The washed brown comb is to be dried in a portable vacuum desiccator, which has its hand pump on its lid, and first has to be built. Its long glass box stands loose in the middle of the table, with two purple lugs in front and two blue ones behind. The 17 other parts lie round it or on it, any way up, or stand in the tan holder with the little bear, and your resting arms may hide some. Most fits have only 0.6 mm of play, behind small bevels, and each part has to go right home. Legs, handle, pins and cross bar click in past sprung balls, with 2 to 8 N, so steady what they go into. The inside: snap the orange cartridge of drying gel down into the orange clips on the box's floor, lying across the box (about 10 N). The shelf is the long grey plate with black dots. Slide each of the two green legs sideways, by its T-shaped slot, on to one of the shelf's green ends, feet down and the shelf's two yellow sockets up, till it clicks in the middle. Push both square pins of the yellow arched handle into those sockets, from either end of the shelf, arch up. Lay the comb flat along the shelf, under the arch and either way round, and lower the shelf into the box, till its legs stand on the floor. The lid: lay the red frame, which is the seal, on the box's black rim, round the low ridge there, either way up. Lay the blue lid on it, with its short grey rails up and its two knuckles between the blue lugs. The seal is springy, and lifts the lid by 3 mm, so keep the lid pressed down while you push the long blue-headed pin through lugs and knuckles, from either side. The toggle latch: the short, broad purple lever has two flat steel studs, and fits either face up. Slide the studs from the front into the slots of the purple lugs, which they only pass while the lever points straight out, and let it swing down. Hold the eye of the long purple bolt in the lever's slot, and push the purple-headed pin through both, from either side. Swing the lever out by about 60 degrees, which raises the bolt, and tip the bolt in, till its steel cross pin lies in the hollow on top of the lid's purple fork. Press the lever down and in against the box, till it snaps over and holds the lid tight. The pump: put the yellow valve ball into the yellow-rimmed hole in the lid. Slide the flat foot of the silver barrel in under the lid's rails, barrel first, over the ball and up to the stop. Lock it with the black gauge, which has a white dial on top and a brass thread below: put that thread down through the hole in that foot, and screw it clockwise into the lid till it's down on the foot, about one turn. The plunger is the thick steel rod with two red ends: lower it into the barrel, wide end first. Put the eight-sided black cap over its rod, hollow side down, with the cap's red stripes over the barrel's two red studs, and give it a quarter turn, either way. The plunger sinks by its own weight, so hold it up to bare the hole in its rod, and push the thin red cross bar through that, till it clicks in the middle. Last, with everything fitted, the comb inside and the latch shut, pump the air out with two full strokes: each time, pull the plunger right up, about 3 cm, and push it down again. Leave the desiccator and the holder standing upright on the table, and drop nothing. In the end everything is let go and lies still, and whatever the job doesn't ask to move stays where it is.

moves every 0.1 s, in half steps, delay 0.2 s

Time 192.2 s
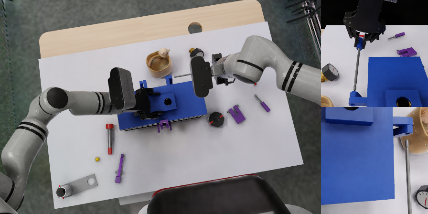C580 R539724319495596526482474595013e586626273 L498719291571570513518500402050e426637235

L500504500
L500504500
L500500500
hold
